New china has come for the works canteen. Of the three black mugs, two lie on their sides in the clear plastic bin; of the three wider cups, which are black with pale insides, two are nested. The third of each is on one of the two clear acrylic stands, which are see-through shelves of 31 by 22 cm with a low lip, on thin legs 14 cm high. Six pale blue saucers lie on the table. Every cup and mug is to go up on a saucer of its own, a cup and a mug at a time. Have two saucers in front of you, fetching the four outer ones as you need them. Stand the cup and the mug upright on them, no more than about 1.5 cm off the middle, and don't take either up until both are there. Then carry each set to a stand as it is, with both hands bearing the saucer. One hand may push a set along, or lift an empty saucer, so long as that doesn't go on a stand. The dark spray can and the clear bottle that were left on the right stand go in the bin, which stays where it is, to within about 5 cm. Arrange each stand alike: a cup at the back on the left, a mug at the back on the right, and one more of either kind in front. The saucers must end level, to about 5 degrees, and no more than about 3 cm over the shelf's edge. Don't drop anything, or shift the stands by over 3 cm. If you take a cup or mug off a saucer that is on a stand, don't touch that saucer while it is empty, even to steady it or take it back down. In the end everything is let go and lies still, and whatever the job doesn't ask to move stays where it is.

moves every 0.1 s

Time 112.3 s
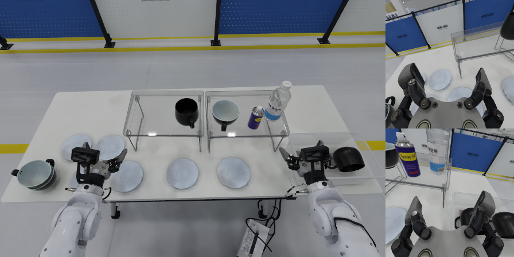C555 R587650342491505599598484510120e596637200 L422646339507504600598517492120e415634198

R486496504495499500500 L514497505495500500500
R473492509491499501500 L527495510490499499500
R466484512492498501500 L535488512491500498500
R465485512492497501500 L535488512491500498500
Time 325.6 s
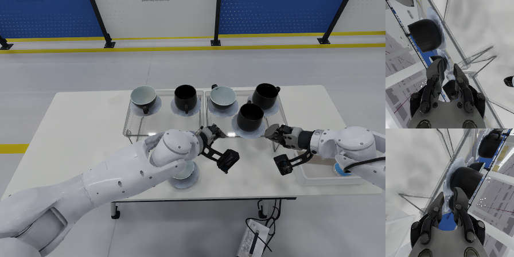C555 R560649348439558554449419529022e629578249 L517645347558557558451581469021e415603267

R471514487 L473501475
R480508492 L483500483
R480509492 L484501482
R477512491 L478501478
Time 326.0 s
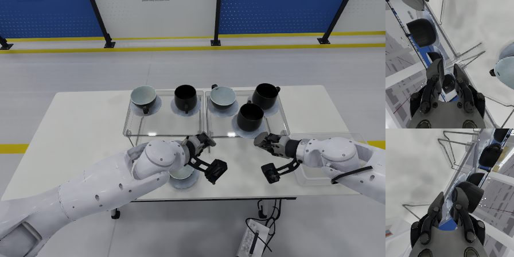C555 R551654343439558554449419529022e628581251 L508646339559557557451582469021e405603261

R471516487e495514505 L472503476
R481510492e497511502 L483501483
R481509493 L483505485
R477511492 L477509483500502500500
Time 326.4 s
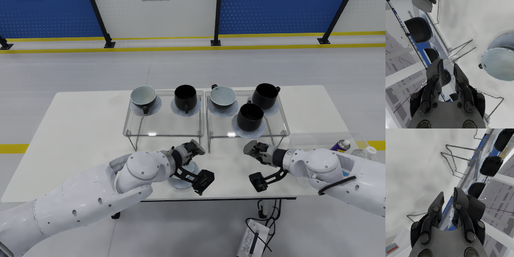C555 R542660339439558554449419529022e626585252 L499647332559557557451582469021e396601254

R470515487501500500500 L470515481
R481510492 L482510486e486499483
R481510492 L483515488e490501484
R478512493 L479518489
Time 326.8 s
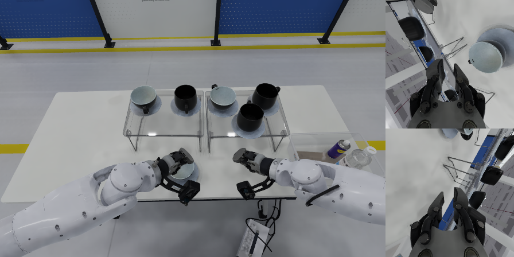C555 R533666334440558554448420529022e623588256 L490652327560556557451582470021e390600246

R471516487 L472525489
R481510492 L483518491
R482510493500501501500 L483521494
R478512493 L481525495
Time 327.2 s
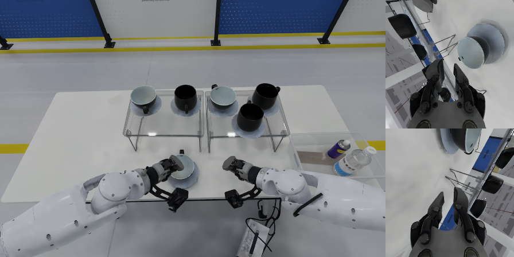C555 R526671330440559554448420530022e619592258 L483657325560556557451582471021e386598242

R472516488 L474533495
R482511493e491515502 L484522496
R483511494e490516502 L483522496
R479513495 L481525495
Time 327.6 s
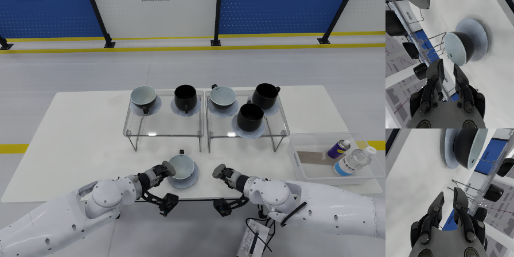C555 R515678324440559554449420530022e614599261 L474668323560556557451582471021e385598238

R474515491 L476532494
R483510495 L484523496
R487508496 L486518497
R488507498 L488516497
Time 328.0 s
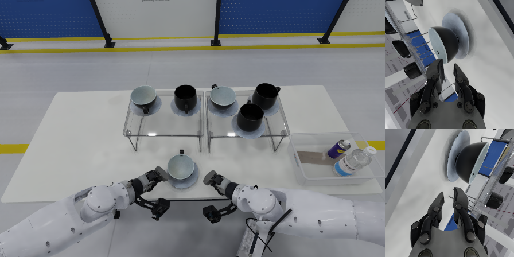C555 R508683320439559554449419530022e608604263 L467676322560557557451582470021e385599237

R488507497 L488517496
R495504501 L493511496
R499500503 L495508497
R501498505 L495508497
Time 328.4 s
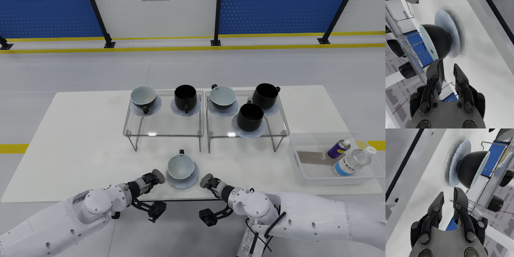C555 R505685319439559554449420530022e606606263 L464680322560557557451582470021e384600236

R501498504 L494509497
R500498504 L495508497
R500498504 L496507498499501500500
R500498503 L496508498
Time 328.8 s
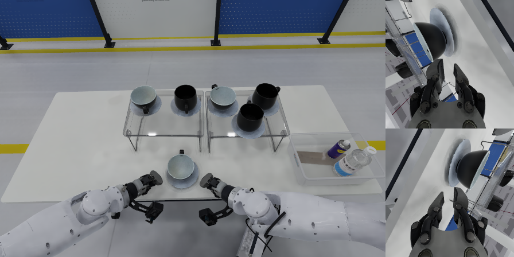C555 R505685319439558554449419530022e606606263 L462683321560557556451581470021e384600236

R501498503 L496507498
R501499502 L499505497
L501503497
L502502498
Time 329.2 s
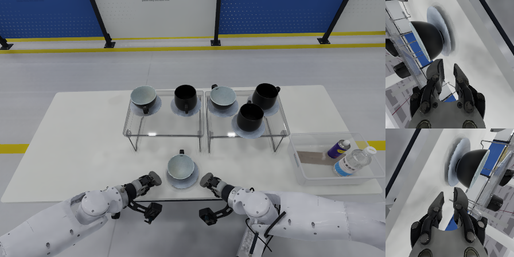C555 R505684320439558554449419530022e606606263 L461684321560557556450581470021e385600236

L502502498
hold
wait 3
R494508503 L505508502
R490515506 L510516503
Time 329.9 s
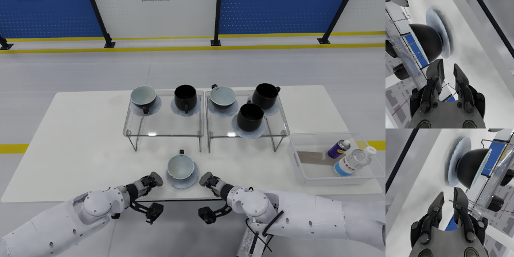C555 R505685321440558555449419529022e605606264 L462686321560557556451581470021e385601236

R492513502 L508512502
R492509503500501499500 L508508504
R489507505 L509506506
R488506504 L511505505
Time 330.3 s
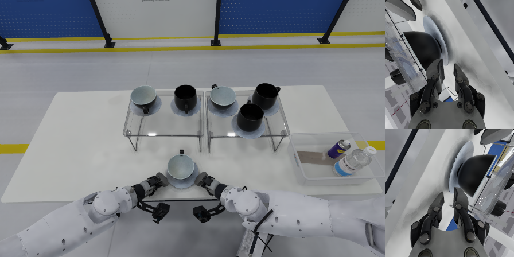C555 R500689323440558556449419529022e600609265 L467690323560557555451581469021e389605239

R494505502 L505503504
R494503501 L505500504
R494502502 L505500504
R493501502 L506499505
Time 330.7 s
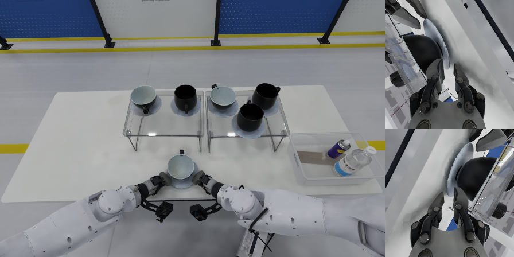C555 R498690324440558556449419529022e597610266 L470691323560558555451581469021e391607240

R494502501 L504499505
R494504501499500500479 L504501504500500499478
R495506500499500500479 L504504504500499499478
R497505500500500500490 L502503503500499500490
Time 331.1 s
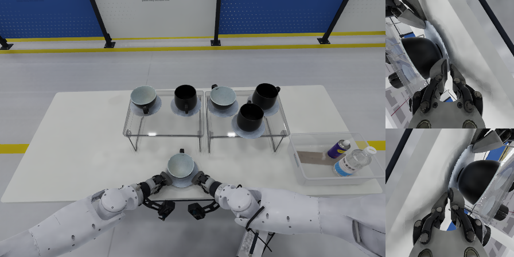C555 R497691325441558556449419530005e595611267 L471692325560557556451582469006e392608241

R496502498 L502501501500500500495
R496502496 L502500499500500500495
R497502496 L502500499500500500495
R497502496 L502500498
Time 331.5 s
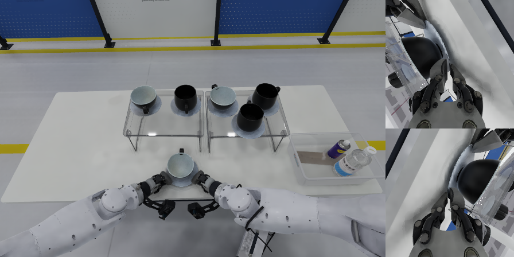C555 R497691326441558556449419529005e595611267 L470692326560557556451582469006e392608241

R497501496 L502500498
R497501496 L502500498
R497501496 L502500498
R497501496 L502500499
R497501496 L502500499
R497501496 L502500498
R497501496 L502500498
R497501496 L502500499
R497501496 L502500498
R497501496 L502500498
R497501496 L502500498
R497494496 L502493498
R497486496 L502485498
R494474496 L500474498
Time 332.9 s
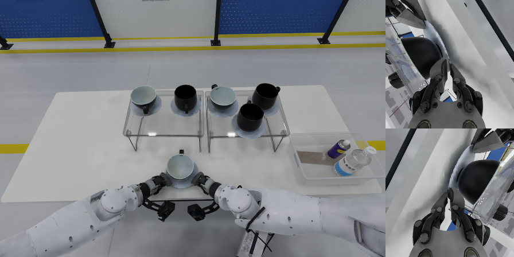C555 R496690324441559555448420531006e596611267 L470691324559559555450581468006e391607241

R492465498 L497464500
R487461494 L492460496
R483460491 L489460493
R481460491 L487460493
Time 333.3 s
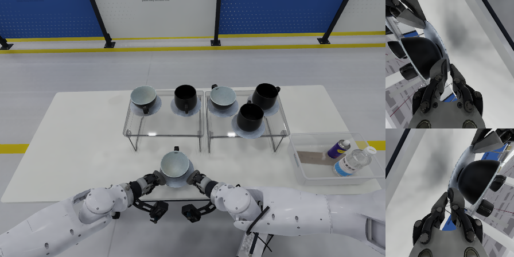C555 R492676320441559555448420531006e598606268 L466677320559559555450581468006e384598235

R481459492 L487459494
R481459500e497496504 L487459503
R482460509e494496505 L487460511502501499495
R484465519 L489464521
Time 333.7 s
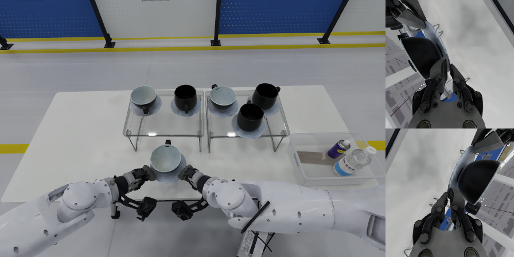C555 R485663321441559555448420531006e596604270 L459663321560559555450581468006e379590231

R487470524 L492469526
R490474530 L494474533
R491478534501501501496 L496478536
R492479536 L496479538
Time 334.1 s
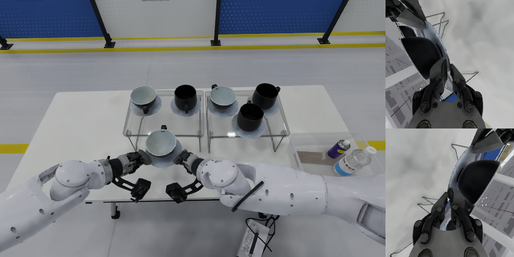C555 R482656332442559555448420531006e592601274 L456656332560559555450581468006e380589235

R494484523 L499484525
R495485524 L500484525
R493486529 L498486530
R493480537 L498481538e512510519
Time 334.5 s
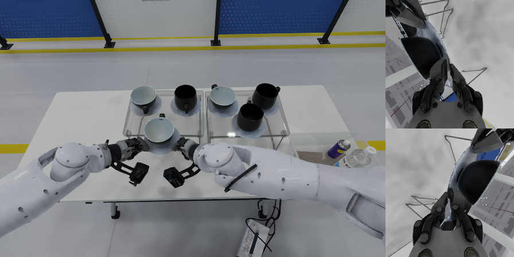C555 R480652343442559555449420531006e588598277 L454652343560559555450581468006e383591240

R495485524 L500485525e509508512
R496491520 L501490521501501498495
R496496522 L501496523
R497497525 L502498526
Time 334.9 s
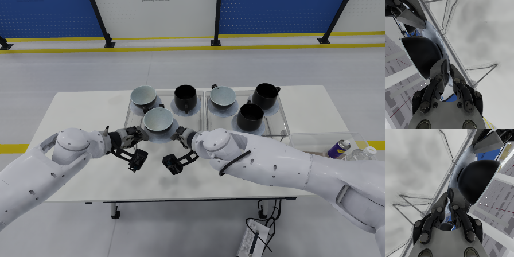C555 R479650352442559556449420531006e583596279 L453651352561558554450581469006e387593246

R498501522e488503502 L502501523
R498500512e493504500 L502500514
R498502508 L502502510
R497503509 L502503510
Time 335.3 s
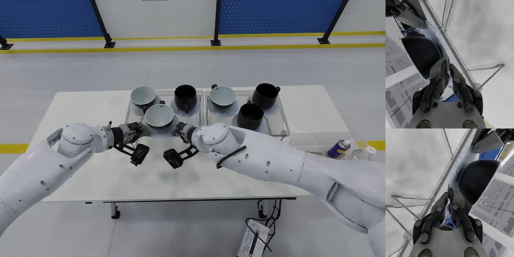C555 R479653357442559556449420531006e580598279 L453653357561558554451581469006e390595250

R497503508 L502503509
R498503505 L503502506
R498503503 L503502504
R497503502 L503503503
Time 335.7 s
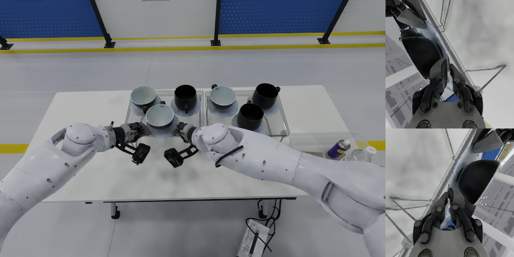C555 R479655359442559556449420531006e578598279 L453656359561558555450581469006e392596252

R497501501 L503501502
R498500499 L503500501
R498500498 L503499500
R500497497500499501518 L501497498500500500517
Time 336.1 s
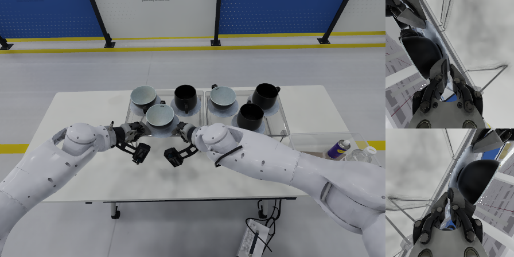C555 R479655359441558556449419531007e578598279 L453656360561557555451581469007e392597252

R502495496500499501518 L498495497500500500517
R502496498500500500513 L497495499501500500513
R504500500 L495499501
R503501500 L497500501
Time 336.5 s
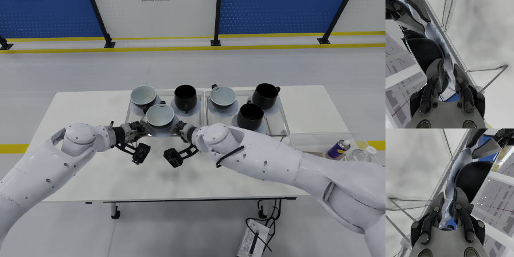C555 R478654358440558556450419530021e579598279 L453655359561557555451582470021e392596252

R503501500 L497500501
R503501501 L497500501
R503501501 L496500501
R503501501 L497500501
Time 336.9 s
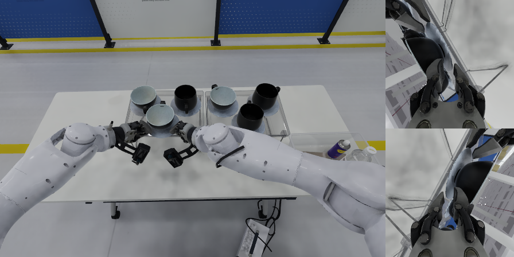C555 R478654358441558556450419530021e579598279 L453655359561557555451582470021e392596252

R503501501 L498500501
R502501501
hold
hold
R507497496 L492496497
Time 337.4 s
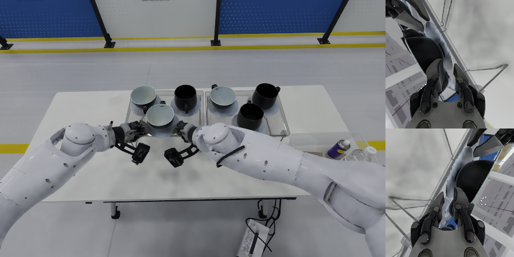C555 R480654358441558556450419530021e581598279 L452654359561557555450582470021e391596251

R514492493 L485491494
R520478488500500500507 L479478489500500499506
R522464484501500501507 L478465486500501499506
R516459482502499502528 L480464484501501499527
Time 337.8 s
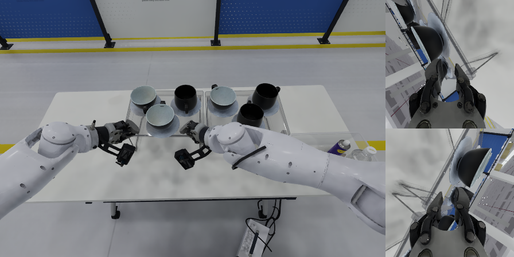C555 R489647353442560556449420532032e592595277 L442646354560558555450581469032e385591244

R511465479502499502525 L486468482501501499524
R509469479501499502538 L489474479500501499538
R510471479501499501526 L490474480501501499526
R510470480502499501538 L489475480501501499538
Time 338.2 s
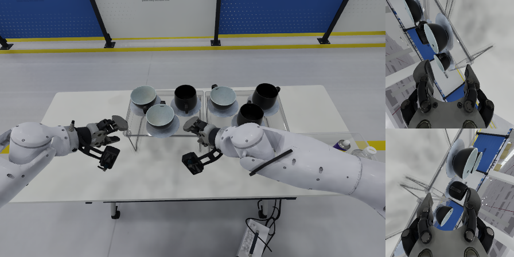C555 R496637344442559556449420532078e602591273 L436636346561558555450581469078e379584235

R509471479502499501526 L489475480500501499526
R509471480501500501536 L489476481500500500536
R509472481501500502524e517498488 L490476482501500500523
R504480490502499502514e510501492 L496485489501501499513
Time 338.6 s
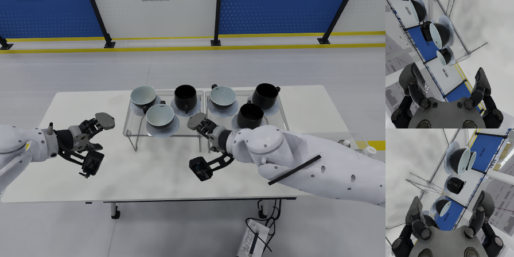C555 R500628337441559556449420531119e609589269 L430628338560558555450581469118e376578227

R499491497 L501493497
R498496500 L504497499
R499496501 L504497500
R499495501 L503497500
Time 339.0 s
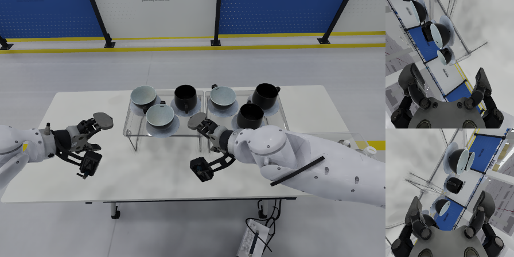C555 R500627337441558556450419531119e610590268 L430628338560558555451581469119e376578226

R499496501 L503497500
R499498500 L503498500
L502499500
hold
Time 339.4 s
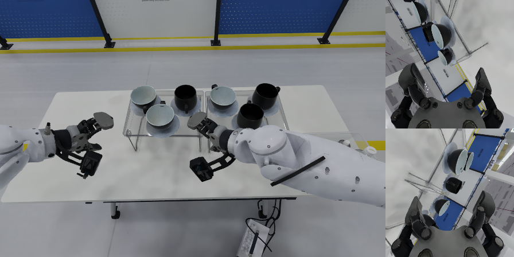C555 R500627337440558556450419530119e610590268 L431627338561557555451582470119e376578226

hold
hold
hold
hold
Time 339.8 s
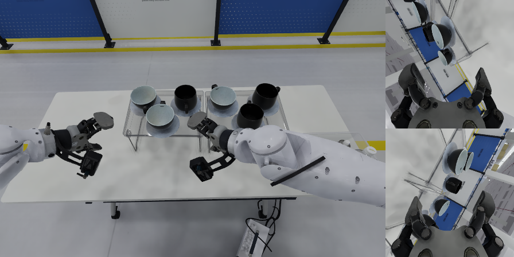C555 R500627337440558556450419530119e610590268 L431627338561557555451582470119e376578227

hold
hold
hold
hold
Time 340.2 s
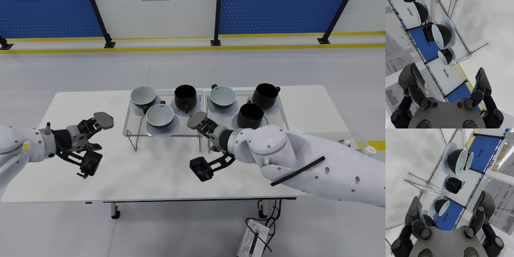C555 R500627337440558556450419530119e610590268 L431627338561557555451582470119e376578227

hold
hold
hold
hold
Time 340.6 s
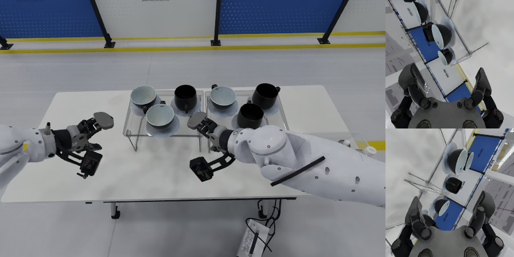C555 R500627337440558556450419530119e610590268 L431627338561557555451582470119e376578227

done
